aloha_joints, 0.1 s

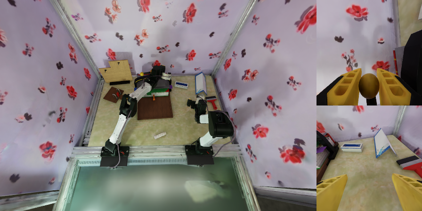R joints -2 91 22 44 3 5, 386 -328 86, 90 -9 -42, -12 -99 -6, 93. L joints -32 146 130 2 -6 88, 623 -62 214, 88 -41 -24, -22 10 -97, 30. Camera -167 -2 963, 50 -1 -86, -2 -100 0
[-0.555, 2.544, 2.274, 0.028, -0.112, 1.535, 0.32, -0.037, 1.584, 0.387, 0.772, 0.049, 0.083, 1.00]

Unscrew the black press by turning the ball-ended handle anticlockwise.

[-0.558, 2.538, 2.266, 0.017, -0.142, 1.530, 0.26, -0.037, 1.584, 0.387, 0.772, 0.049, 0.083, 1.00]
